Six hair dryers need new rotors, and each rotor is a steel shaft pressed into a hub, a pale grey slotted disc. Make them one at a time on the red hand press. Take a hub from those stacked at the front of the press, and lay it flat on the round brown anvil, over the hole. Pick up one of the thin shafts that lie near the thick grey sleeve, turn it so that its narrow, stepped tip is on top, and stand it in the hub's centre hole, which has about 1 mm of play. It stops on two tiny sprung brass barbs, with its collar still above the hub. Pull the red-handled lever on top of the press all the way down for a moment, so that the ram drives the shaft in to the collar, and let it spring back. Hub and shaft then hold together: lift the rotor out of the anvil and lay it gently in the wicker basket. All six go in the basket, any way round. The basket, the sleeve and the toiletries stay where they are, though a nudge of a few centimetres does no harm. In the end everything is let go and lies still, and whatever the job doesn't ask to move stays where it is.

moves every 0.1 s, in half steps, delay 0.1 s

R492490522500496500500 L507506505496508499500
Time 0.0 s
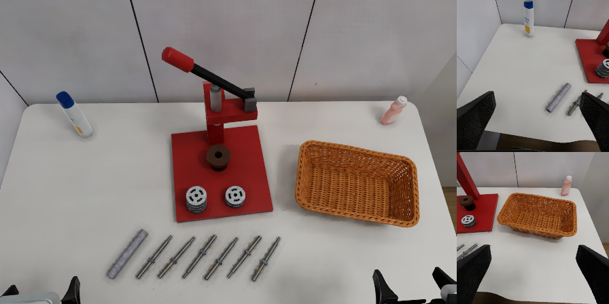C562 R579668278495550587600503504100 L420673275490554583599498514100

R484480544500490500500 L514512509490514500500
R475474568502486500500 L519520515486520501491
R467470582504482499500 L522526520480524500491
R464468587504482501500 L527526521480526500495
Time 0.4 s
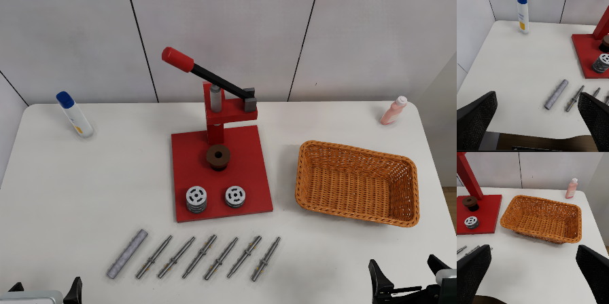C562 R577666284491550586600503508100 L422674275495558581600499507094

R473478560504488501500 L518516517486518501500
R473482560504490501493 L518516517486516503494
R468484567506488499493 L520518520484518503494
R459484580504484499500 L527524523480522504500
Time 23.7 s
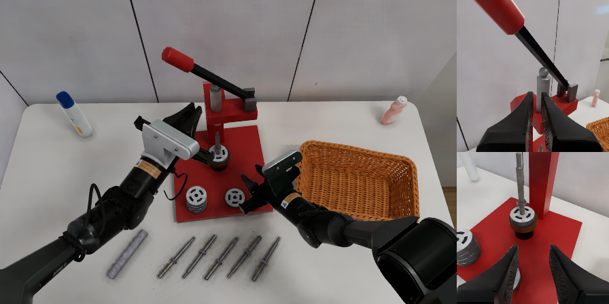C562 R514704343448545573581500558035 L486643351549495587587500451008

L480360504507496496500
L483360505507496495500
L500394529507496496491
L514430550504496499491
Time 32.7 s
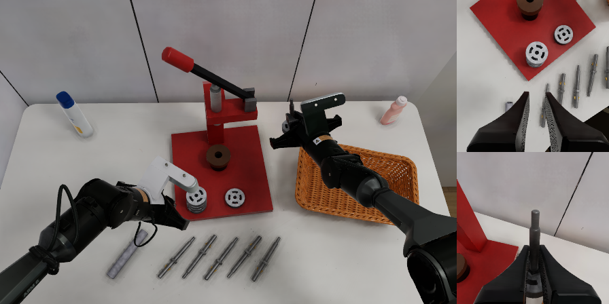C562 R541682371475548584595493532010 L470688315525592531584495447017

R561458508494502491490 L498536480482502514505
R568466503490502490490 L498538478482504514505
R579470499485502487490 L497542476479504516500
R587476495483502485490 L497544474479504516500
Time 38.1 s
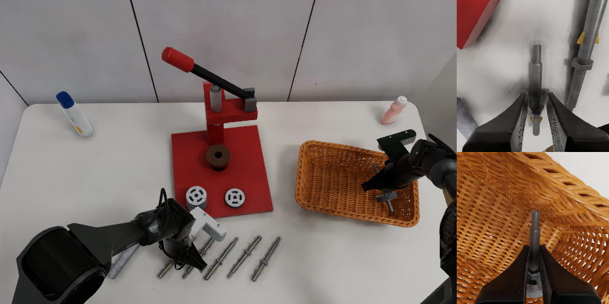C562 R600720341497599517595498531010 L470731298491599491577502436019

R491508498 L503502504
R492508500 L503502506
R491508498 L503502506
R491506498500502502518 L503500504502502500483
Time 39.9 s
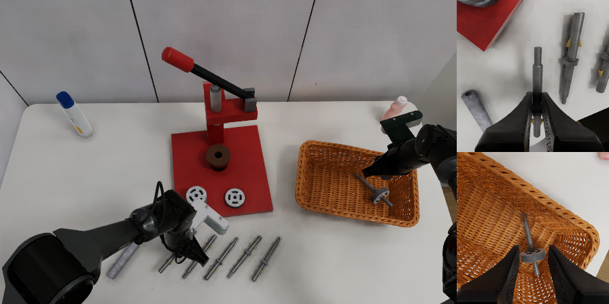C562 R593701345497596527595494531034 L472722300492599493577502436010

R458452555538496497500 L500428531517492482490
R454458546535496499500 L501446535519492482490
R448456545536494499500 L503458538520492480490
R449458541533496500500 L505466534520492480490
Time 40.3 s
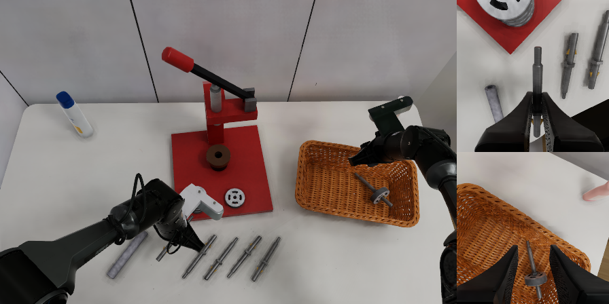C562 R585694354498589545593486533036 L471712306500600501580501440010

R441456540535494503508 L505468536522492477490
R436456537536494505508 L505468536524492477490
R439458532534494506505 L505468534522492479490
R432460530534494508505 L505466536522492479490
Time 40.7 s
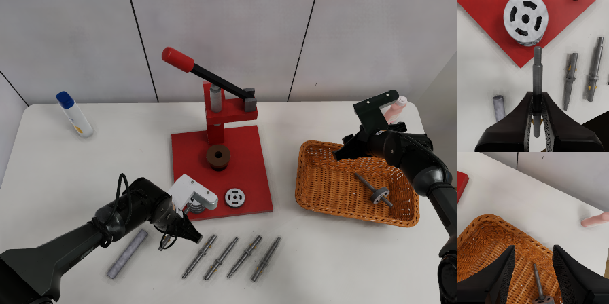C562 R575689359494580560592481534043 L472709312509599512582500443010

R426464527534492510505 L505466538524492479490
R423466523533492510500 L505466538524494479490
R418472516531492512506 L505466538527494480490
R414478511529490515506 L503466538527494480490
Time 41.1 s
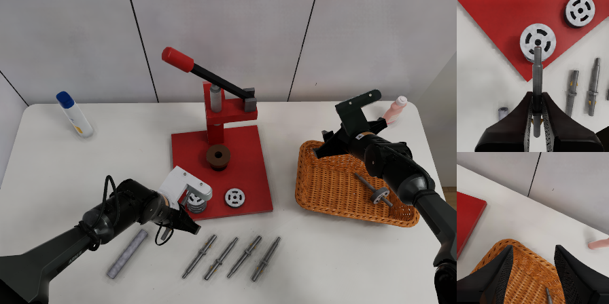C562 R563685363488569572592480535049 L472706318517596524584498446010

R411482505527488515500 L504464540527492480490
R438484506520492510500 L504470530520494486490
R441496499516492511505 L506468529522494486490
R433510493515492513505 L504466532524494485490
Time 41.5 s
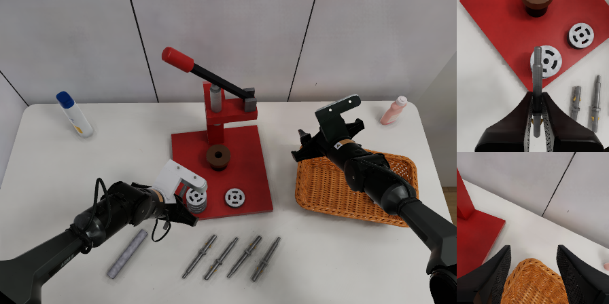C562 R550683363479558579590481538054 L472704323523591534586498449010

R420520487515490515500 L503464536527494482490
R441514491511492512500 L504466530522496486490
R445518488508492511505 L502466530524494485490
R442526483507490513505 L502464532526494485490
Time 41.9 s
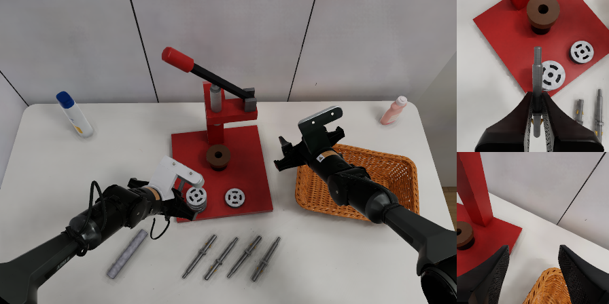C562 R539687360471552580589484542058 L472702328527586544587498451010

R430536475508488511500 L501460538527494482490
R447526480506490509500 L502464530522496486490
R451528477505490507500 L502462532524494487490
R451532471504490509500 L501462535526494487490
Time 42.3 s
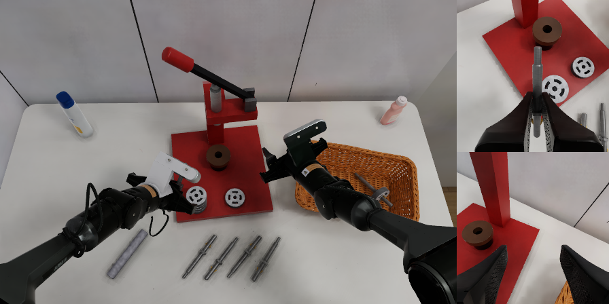C562 R530692356464548580587488547061 L472699332531579552588497452010

R444542462502488510500 L501458538529492484490
R456532472502492508500 L502462530524494487490
R457532470501490506508 L500464531524494487490
R458536463502490508508 L498464533526494489490
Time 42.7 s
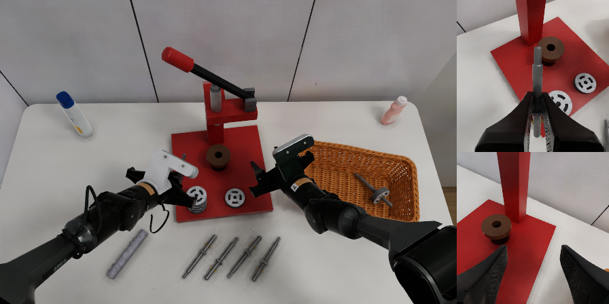C562 R522698350458547578585491552063 L473696337533571562589498454010

R452546452500488508500 L498464539528494486490
R464534464499492506500 L498470531522496489490
R468530463499492506500 L500472529520496490490
R472530463499492506500 L501474526520496490490
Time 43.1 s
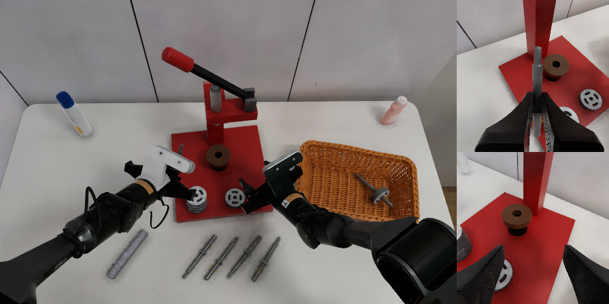C562 R516705343452547574582494557069 L472693342534562570590500457010

R472532461499492506500 L501472526520496490490
R475530464499492506500 L501472524520496490490
R480520473499494506500 L500476518517496493490
R486516478499496504506 L499478516515496493490
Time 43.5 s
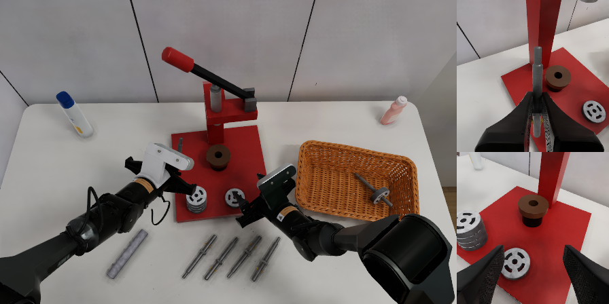C562 R512710337448546572580497560069 L473691346536555576591500458010

R486512482499496504506 L499480515513496493490
R488512482 L498480513511496494490
R491510485500496502500 L498480513511498496490
R491510485 L498482511511498496490
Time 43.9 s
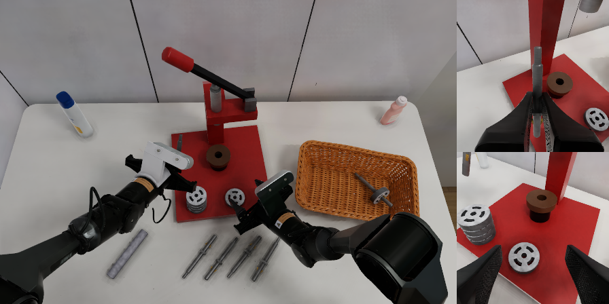C562 R511713334446546570579499562074 L473690348536551578591500459010

R491510487500496502500 L498482511511498496490
R491510487 L500482510509498496490
R494508491 L500482508509498496490
R495504493 L499482506507498496490
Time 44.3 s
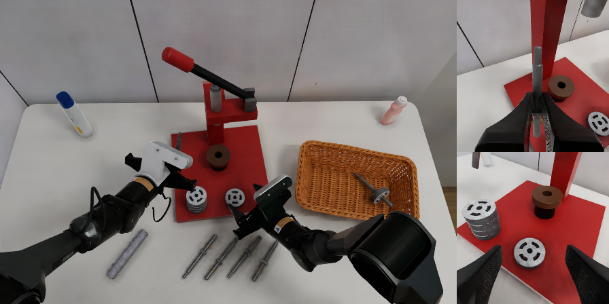C562 R510714331444546569578499563074 L472690349536549580591501459010

R496500499 L499482506507498496490
L499484504506498497490
L499484504506498497490
L499484504506498497490
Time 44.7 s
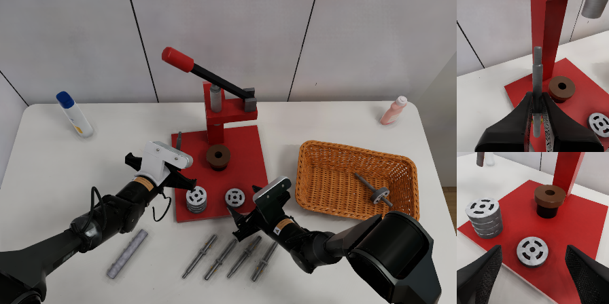C562 R509715331444546569577499564074 L472689349535548580591501459010

L499486504506498497490
L498488502
L500492500
L500494500
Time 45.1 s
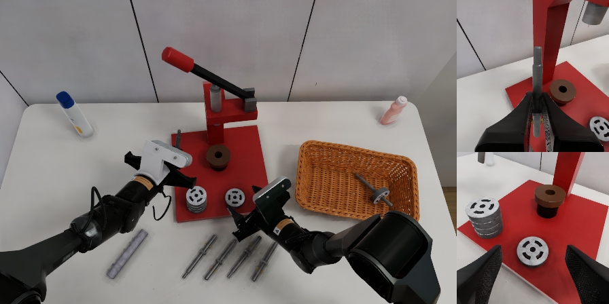C562 R509715331444546569577499564074 L472688350535546582592501460010

L500496500
L500496500
hold
hold
hold
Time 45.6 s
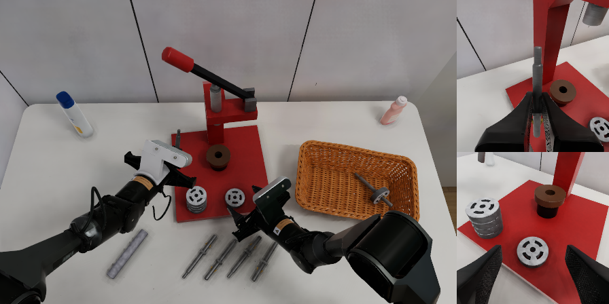C562 R509715331444546569577499564074 L472688350535546582592501460010

hold
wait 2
R485512517500500502500
R472524536 L502500502502502498490
R469534539 L504502501
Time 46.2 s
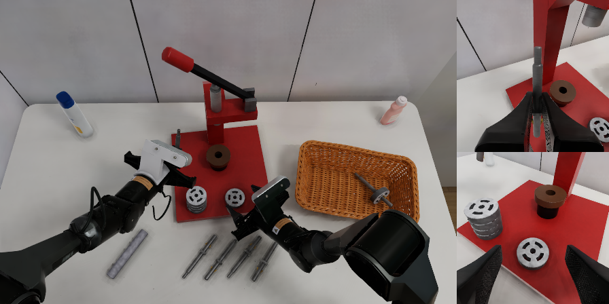C562 R508716332444546569577500563074 L472688350535545582592501460010

R476538533500500502500 L506502501
R487536519 L506506501502502500490
R494532511 L506508501502502500490
R499518506500498502488 L507510503502502500490
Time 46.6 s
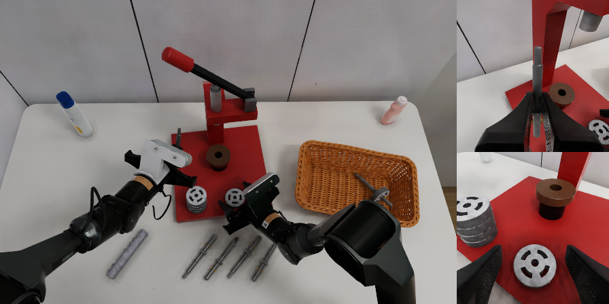C562 R504722337444545569578500563074 L473686350536543583592500460010

R501506504500498502488 L507512503502502498490
R500498502500498502460 L506516501
R500498502502498500460 L508516500500502498490
R500498502502500500460 L508516500500502500490
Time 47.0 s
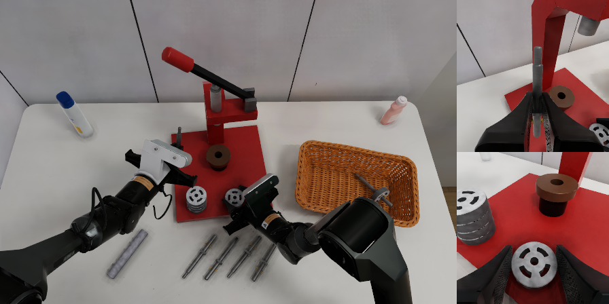C562 R504724337443545569577501563049 L473686351537541584591500460010

R500498502500500500460 L508516500502502500490
R502474500500500500460 L510516500502504500490
R502448500500500500460 L513516502502504500490
R497428515500502500490 L515516501502504498490
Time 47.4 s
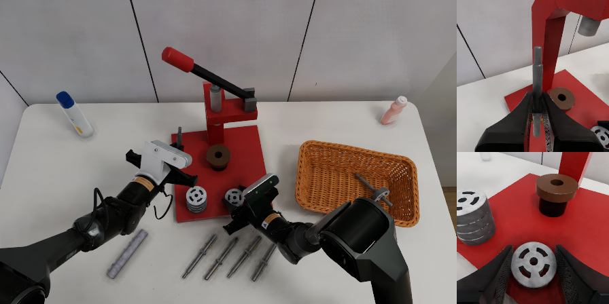C562 R504723337443545569577501563048 L473686352537539584591500459010

R491418528500504500490 L515516501502504498490
R489424537500506498490 L514516499
R483440556502508500490 L514516499502506500490
R479456571502510500490 L514516497
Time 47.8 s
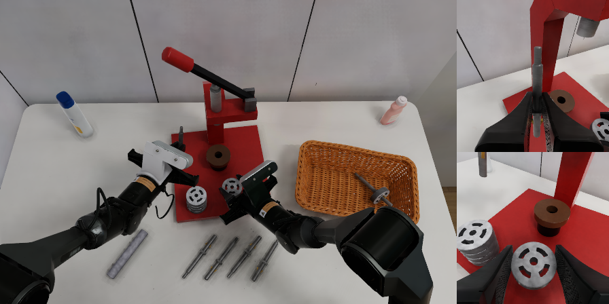C562 R501712341444546569578501563048 L474687352538536585591500459010

R475468582502510500490 L516516497502504498490
R483482558502508500490 L512516498
R483494558 L514516497500504498490
R478500565 L514516499500504498490
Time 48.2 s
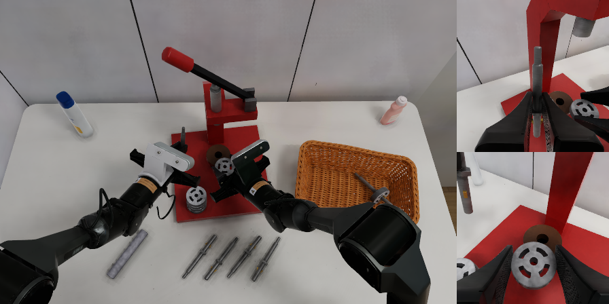C562 R497708352447545572580501559048 L475687353540534585591501458010

R480500563 L514516499
R485498546 L514516499502504498490
R488500531 L516516499502506498490
R491504518 L518516498504506497490
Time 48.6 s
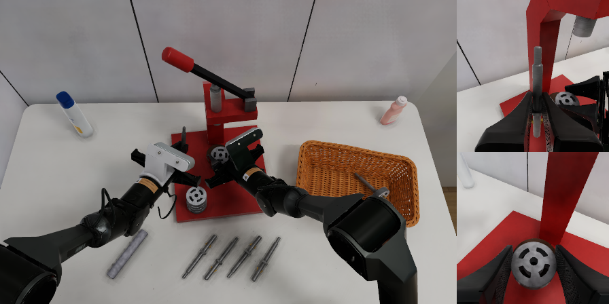C562 R495710361448545572581500558048 L476687353540532586590500457010

R494504511 L518516498504506497490
R497502505 L518516498504506497490
R497500505 L520516500504506497490
R499498504 L520516500504506497490
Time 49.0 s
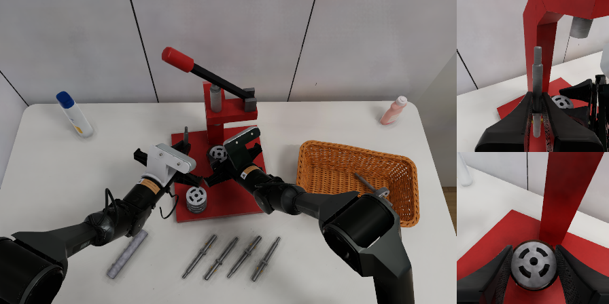C562 R494711362448546572581500558048 L477688354542528586590500456010

R498498502 L520516500504506497490
R500498502502500500520 L520516500504506497490
R500498502500500500520 L522514500504506497490
R511492486500498500517 L522514500504506497490
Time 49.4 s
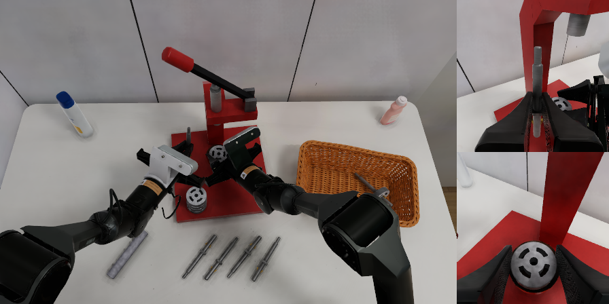C562 R494711363448545572581501558057 L479689354544525586589501455010

R522486469 L522512500503506495490
R541482449500500500493 L521510502505506495490
R554476441500500500493 L521508502506506497490
R552476445 L521508502504506497490
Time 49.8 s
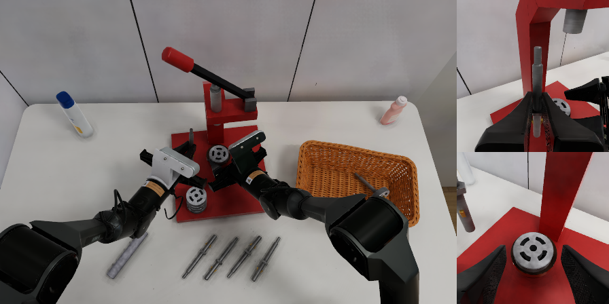C562 R498710358447546572581500559062 L480690355545522586589500454010

R557476448500500500483 L521506502504506497490
R561478445500500500483 L521506502504506497490
R559482450500500500491 L521506502504506497490
R544486463500500500495 L535508511505506495490
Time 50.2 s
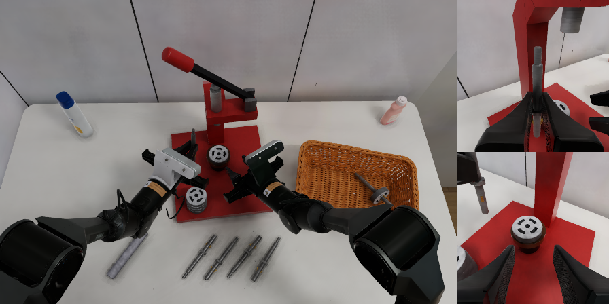C562 R507706349448546572581500559044 L481690355546520586588501453010

R528490476500500502495 L549508519507506495490
R517492482 L553508520509506494490
R513494485 L547506519507506496490
R510496488 L531506512506504497490
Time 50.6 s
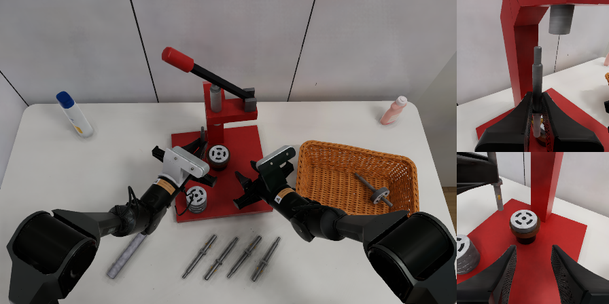C562 R511705346447545572581501559040 L487691358549516586587500450010

R510496490500500498495 L525506511
R512498489500500498495 L525506511
R514498487 L525504511
R514500487 L525506511
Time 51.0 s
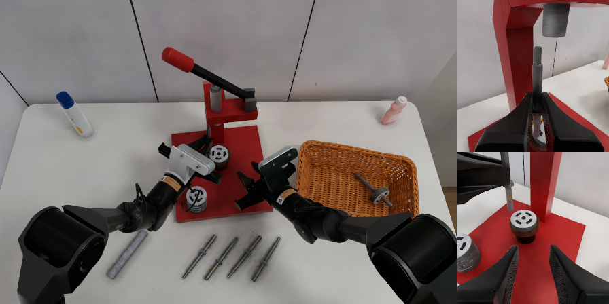C562 R512704345447545572581501559036 L491691360550513585586500449010

R512500487 L524510509
R510498488 L524514509
R510498490 L520514508
R509498492 L515514503
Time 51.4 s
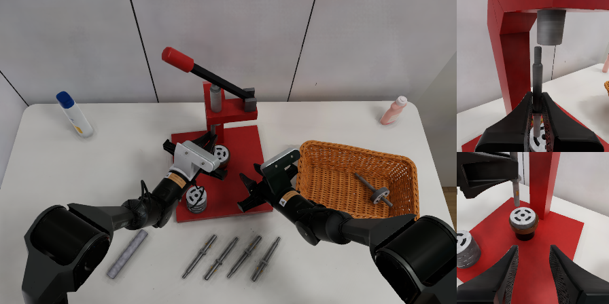C562 R513704344447545572581501559036 L493690362550512586586500449010

R507498493 L511514502
R505498493 L510514500
R505498493 L510514500
R505500493 L510514500
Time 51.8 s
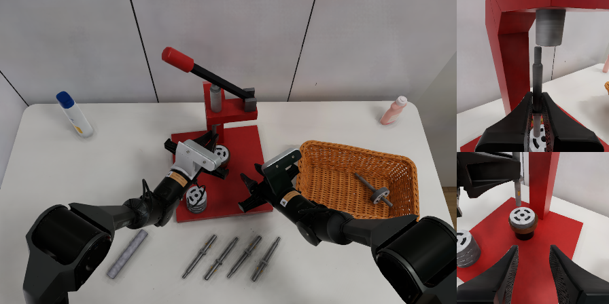C562 R514704344447545572581500559036 L494690362550512586586500449010

R503500495 L508512498
L504508499
hold
hold
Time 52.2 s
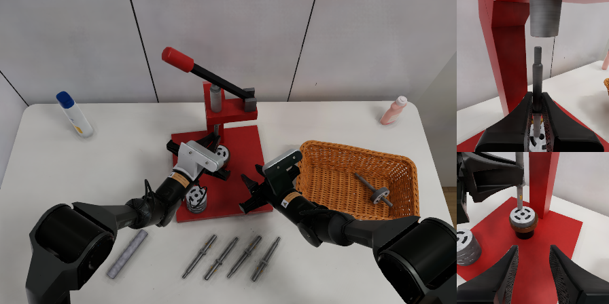C562 R514704343447545572581500559036 L495692362551514585586500449010

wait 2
L506500497
L509504494
L509504494
L507506495
L506506497
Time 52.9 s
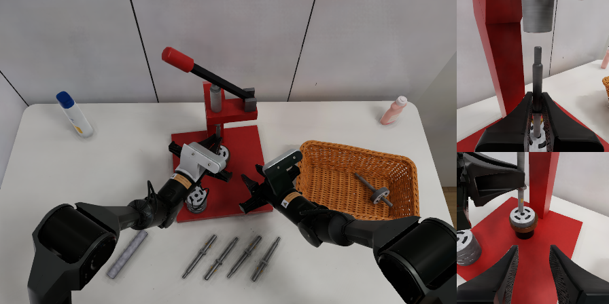C562 R514704343447545572581500559036 L496693361551514585586500449010

L504506499
L504506499
L502506500
L502510500
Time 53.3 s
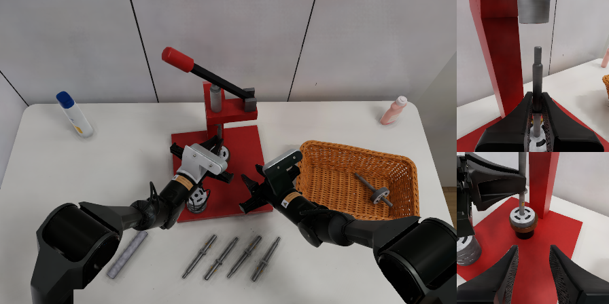C562 R514704343447545572581500559036 L497694361551514585586500449010

L500514498504500499490
L497514496506500497490
L495508497507500496490
L495504497507500495490
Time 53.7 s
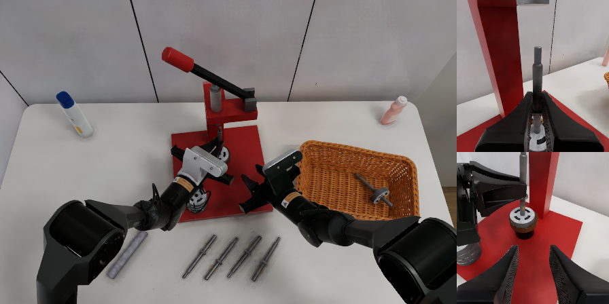C562 R514704343447545572581500559036 L497697361551513585586501449010

L493506497507500496490
L491512498506500497490
L491516498
L492518500504500497490
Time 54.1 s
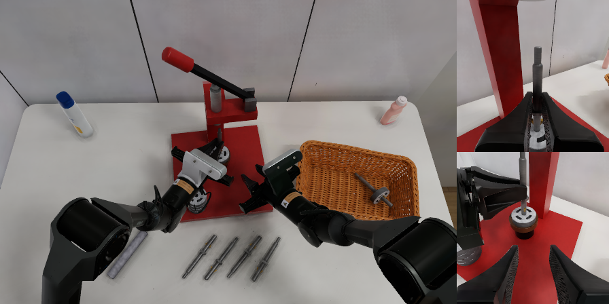C562 R514704343447545572581500559036 L497698361551510586586501449010

L492514500
L494506499
L494500499
L494498499
